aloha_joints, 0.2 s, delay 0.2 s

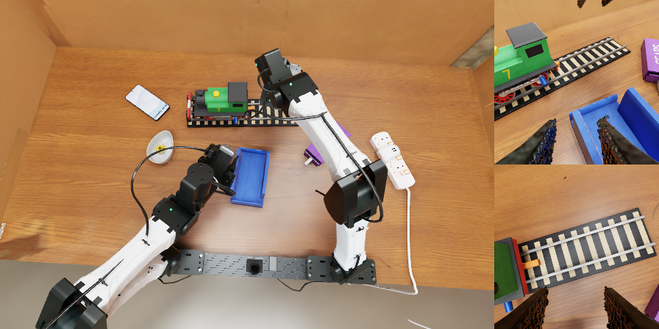R joints 30 121 116 -59 18 38, 472 -49 186, 51 -7 -86, -22 -97 -5, 40. L joints -32 56 25 6 -4 0, 286 86 174, 80 -42 -44, -48 -88 -4, 30. Camera 28 31 901, 31 1 -95, 5 -100 1
[-0.561, 0.985, 0.428, 0.099, -0.077, 0.002, 0.32, 0.520, 2.108, 2.026, -1.023, 0.313, 0.671, 0.43]

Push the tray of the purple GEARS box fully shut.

[-0.724, 1.182, 0.619, 0.000, -0.200, -0.080, 0.31, 0.397, 2.084, 1.949, -1.039, 0.214, 0.695, 0.42]
